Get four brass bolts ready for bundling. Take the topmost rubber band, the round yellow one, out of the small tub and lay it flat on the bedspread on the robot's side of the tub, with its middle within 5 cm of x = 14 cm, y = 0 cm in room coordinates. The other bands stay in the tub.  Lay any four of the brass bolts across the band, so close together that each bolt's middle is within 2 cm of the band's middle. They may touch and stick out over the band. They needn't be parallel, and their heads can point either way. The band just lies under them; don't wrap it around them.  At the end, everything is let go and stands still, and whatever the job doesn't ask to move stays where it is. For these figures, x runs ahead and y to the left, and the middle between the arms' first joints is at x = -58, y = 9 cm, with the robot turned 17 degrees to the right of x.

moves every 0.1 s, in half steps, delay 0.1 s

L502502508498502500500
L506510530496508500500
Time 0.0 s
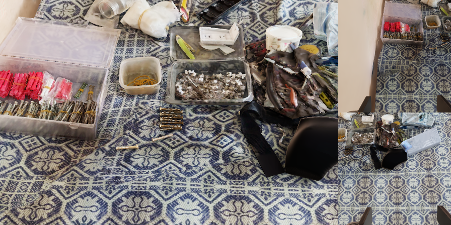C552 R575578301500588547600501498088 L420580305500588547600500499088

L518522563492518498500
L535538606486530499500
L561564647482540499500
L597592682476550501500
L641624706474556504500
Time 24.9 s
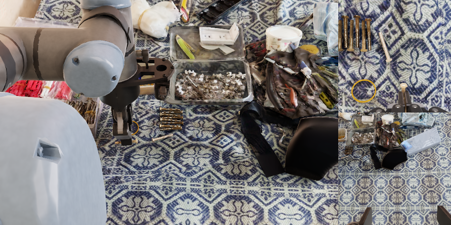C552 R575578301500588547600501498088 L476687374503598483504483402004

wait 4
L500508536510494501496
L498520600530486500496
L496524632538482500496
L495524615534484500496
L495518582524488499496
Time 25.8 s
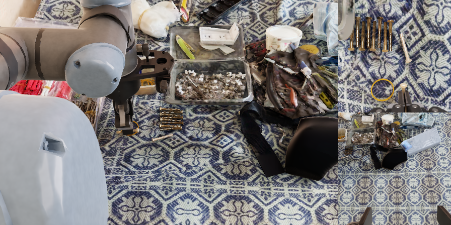C552 R575578301500588547600501498088 L476688383504600492508492401004

L497512546514494499496
L497508522506496500496
L499506510
L498506504
L498504500
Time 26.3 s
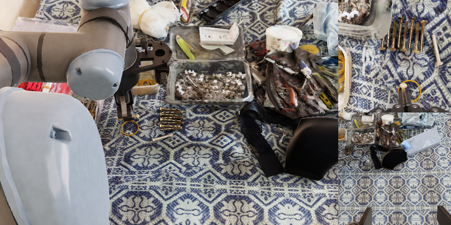C552 R575578301500588547600501498088 L476689391504600500511500401004

L500504500
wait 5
L500502498
L500504500
L500506500
L500508500
L500508502
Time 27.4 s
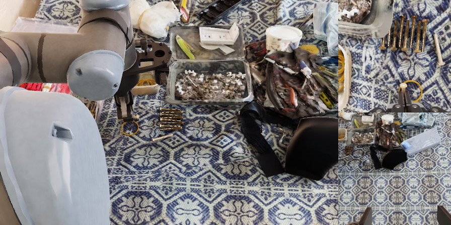C552 R575578301500588547600501498088 L476690391504600500512500401004

L500508502
L500508502
L500508502
L500508502
L500508502
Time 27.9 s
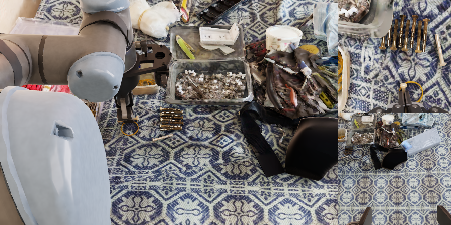C552 R575578301500588547600501498088 L476691391504600500512499401004

L500508502
L500508502
L500508500
L500508500
L500506500
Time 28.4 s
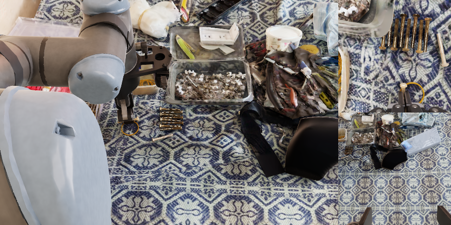C552 R575578301500588547600501498088 L476692392504600500512500401004

L500504500
hold
hold
hold
L500502500500500500514
L500502500500500500508
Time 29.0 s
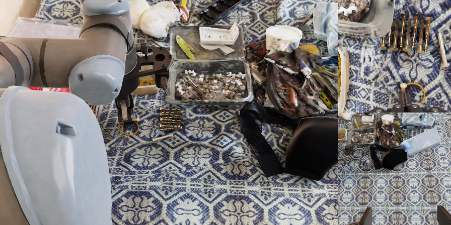C552 R575578301500588547600501498088 L476693392504600500512500401004

L500500500500500500508
L500500500500500500508
L500488500
L500476500
L500464500
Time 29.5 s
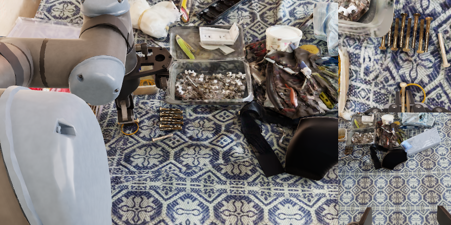C552 R575578301500588547600501498088 L476693392504600500512500401011

L500456500
L500462502
L500472502
L500480502
L500486502
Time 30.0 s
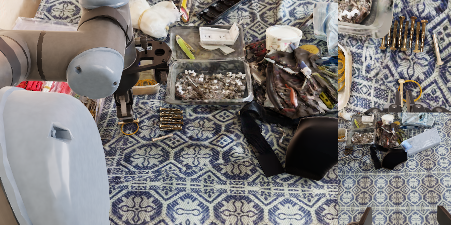C552 R575578301500588547600501498088 L476689391504600500512499401011

L500490502
L500494502
hold
hold
hold
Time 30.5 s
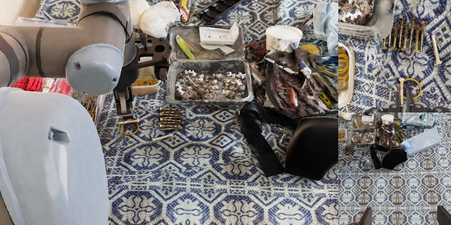C552 R575578301500588547600501498088 L476687391504600500512500401011

L500504500
L500504500
L500504500
hold
L500504500
L500504500
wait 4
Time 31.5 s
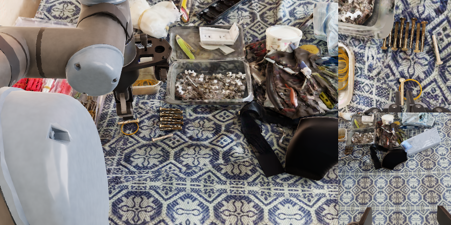C552 R575578301500588547600501498088 L476688392504600500512500401011

hold
L523500487496492496500
L570504458483474489500
L616508429473456484500
L627506420469452484500
L602504436473460488500
L567502456482474493500
L537502476490486497500
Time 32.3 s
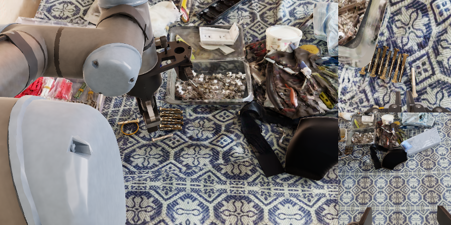C552 R575578301500588547600501498088 L489688383512599490529487405011

L517500487494494498500
L508500494
L504500496
hold
hold
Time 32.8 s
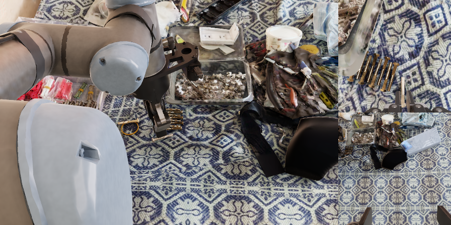C552 R575578301500588547600501498088 L493688381513598487533483407011

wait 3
L500504500
L500506500
L500508500
L500510498
L500512498
L500510498
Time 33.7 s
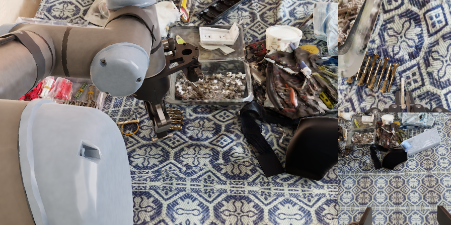C552 R575578301500588547600501498088 L493689381513598487533483407011

L500510498
L502510498
L502510498
L502510498
L502510498
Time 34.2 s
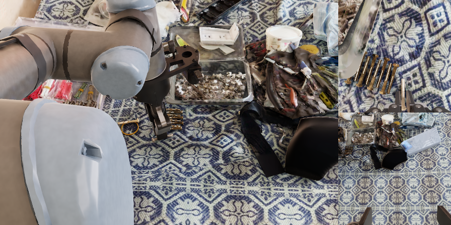C552 R575578301500588547600501498088 L493690381513598487533483407011

L500510498
L500510498500502500500
L500510498
L500508498
L500506498
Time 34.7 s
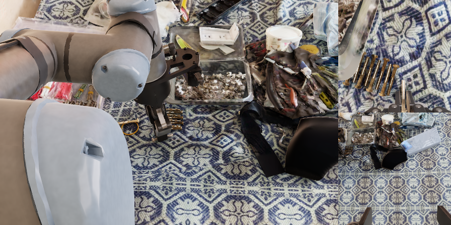C552 R575578301500588547600501498088 L493692381513598487533483407011

L500504498
hold
hold
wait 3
L500500498500500500488
L500500498500500500488
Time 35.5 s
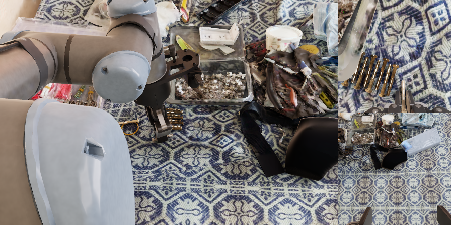C552 R575578301500588547600501498088 L493692380513598487532484407011

L500500498500500500488
hold
L500486500
L500474500
L500462500
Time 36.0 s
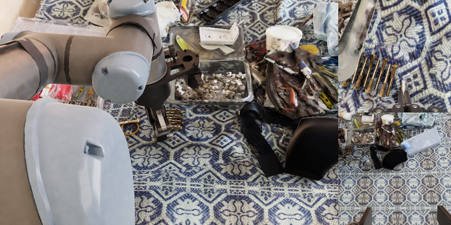C552 R575578301500588547600501498088 L493692380513598487532484407004

L500454502
L500460504
L500472504
L500480502
L500486502
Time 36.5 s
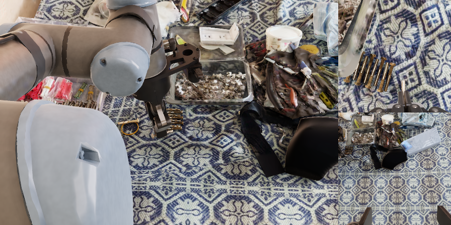C552 R575578301500588547600501498088 L493688380513598487532483407004

L500490502
L500492502
L500494502
L500494502
L500496502
